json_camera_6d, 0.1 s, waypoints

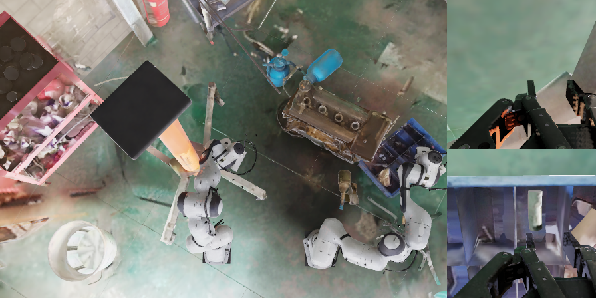R 1057 114 2324, 10 22 97, -77 63 -7, 37. L -42 55 2547, -37 17 91, -43 84 -33, 39. Camera 2567, -10 -22 -97
{"right": {"position": [1.057, 0.114, 2.324], "rotation": [0.627, 0.742, -0.237, -0.773, 0.632, -0.067], "gripper": 0.037}, "left": {"position": [-0.042, 0.055, 2.547], "rotation": [0.822, 0.518, 0.236, -0.432, 0.837, -0.335], "gripper": 0.039}}

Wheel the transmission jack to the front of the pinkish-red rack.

{"right": {"position": [1.056, 0.114, 2.324], "rotation": [0.626, 0.743, -0.236, -0.773, 0.630, -0.067], "gripper": 0.037}, "left": {"position": [-0.051, 0.080, 2.546], "rotation": [0.816, 0.530, 0.231, -0.430, 0.824, -0.370], "gripper": 0.040}}
